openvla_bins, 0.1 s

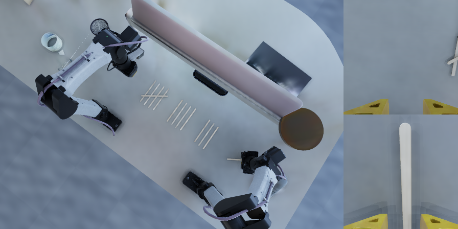R 358 226 923, 1 11 99, -8 99 -11, 22. L -196 -199 839, 0 13 99, 81 59 -8, 23. Camera 964, -1 -12 -99

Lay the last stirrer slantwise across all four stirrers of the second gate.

128 128 128 128 129 128 61 128 128 128 128 128 128 64
